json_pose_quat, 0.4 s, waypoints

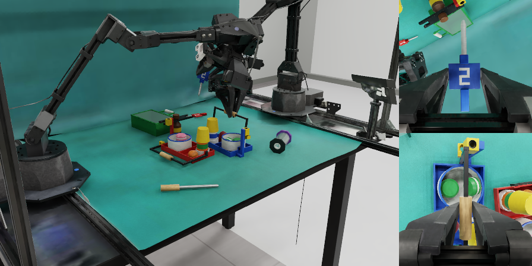R -75 -94 116, -42 26 -87, 5 96 27, 13. L -73 15 249, 79 10 -61, 20 89 40, 35. Camera -876 703 463, 72 -60 -35, -64 -77 0
{"right": {"position": [-0.075, -0.094, 0.116], "rotation": [0.216, 0.005, -0.967, -0.138], "gripper": 0.013}, "left": {"position": [-0.073, 0.015, 0.249], "rotation": [0.418, 0.179, 0.879, 0.143], "gripper": 0.035}}

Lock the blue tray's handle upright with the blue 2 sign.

{"right": {"position": [-0.073, -0.083, 0.118], "rotation": [0.214, 0.008, -0.965, -0.154], "gripper": 0.000}, "left": {"position": [-0.176, -0.002, 0.242], "rotation": [0.569, 0.261, 0.780, 0.011], "gripper": 0.024}}
